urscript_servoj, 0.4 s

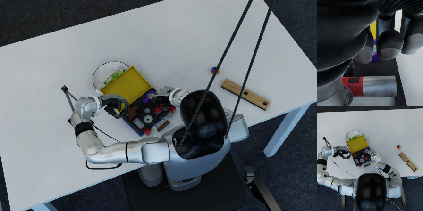R joints -28 -16 52 -12 -62 35 54, 281 30 55, -27 43 -86, 88 47 -4, 15, tips -41 79 127, -39 107 127, -32 75 77, -47 78 73, -57 80 60. L joints -32 75 -42 24 -29 -54 -60, 234 188 156, -57 -43 -70, 65 -76 -6, 22, tips 14 79 130, 12 114 130, 14 82 77, 29 84 75, 42 84 66. Camera -418 243 1305, 49 -14 -86, -28 -96 0
servoj([-0.4843, -0.2873, 0.9140, -0.2084, -1.0820, 0.6028, 0.9437]) # right
rq_move(209) # right
set_thumb([-0.041, 0.079, 0.127]) # right
set_index([-0.039, 0.107, 0.127]) # right
set_middle([-0.032, 0.075, 0.077]) # right
set_ring([-0.047, 0.078, 0.073]) # right
set_little([-0.057, 0.080, 0.060]) # right
servoj([-0.5591, 1.3108, -0.7349, 0.4160, -0.5086, -0.9392, -1.0423]) # left
rq_move(189) # left
set_thumb([0.014, 0.079, 0.130]) # left
set_index([0.012, 0.114, 0.130]) # left
set_middle([0.014, 0.082, 0.077]) # left
set_ring([0.029, 0.084, 0.075]) # left
set_little([0.042, 0.084, 0.066]) # left

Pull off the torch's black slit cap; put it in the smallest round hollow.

servoj([-0.4710, -0.2877, 0.9081, -0.1867, -1.0714, 0.5934, 0.9199]) # right
rq_move(255) # right
set_thumb([-0.041, 0.078, 0.127]) # right
rq_move(255) # left
set_index([0.012, 0.114, 0.129]) # left
